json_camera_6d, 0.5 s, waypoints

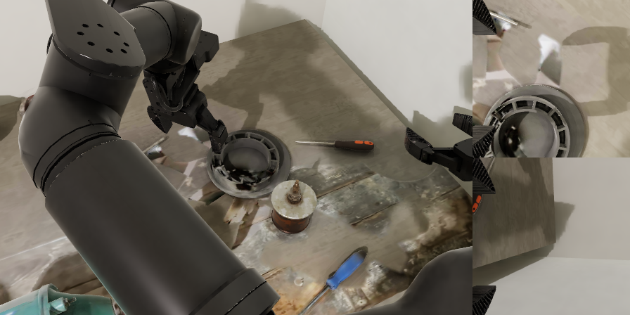R 379 -68 884, -33 -52 79, 94 -27 22, 105. L -89 -35 920, 9 47 88, 90 34 -27, 105. Camera 784, 0 -62 -79
{"right": {"position": [0.379, -0.068, 0.884], "rotation": [-0.097, -0.813, -0.575, 0.938, -0.268, 0.220], "gripper": 0.105}, "left": {"position": [-0.089, -0.035, 0.920], "rotation": [0.426, -0.814, 0.395, 0.901, 0.340, -0.271], "gripper": 0.105}}

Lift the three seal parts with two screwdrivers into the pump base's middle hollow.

{"right": {"position": [0.379, -0.068, 0.884], "rotation": [-0.097, -0.813, -0.575, 0.938, -0.268, 0.220], "gripper": 0.105}, "left": {"position": [-0.272, 0.004, 0.914], "rotation": [0.685, -0.690, 0.235, 0.709, 0.555, -0.436], "gripper": 0.105}}
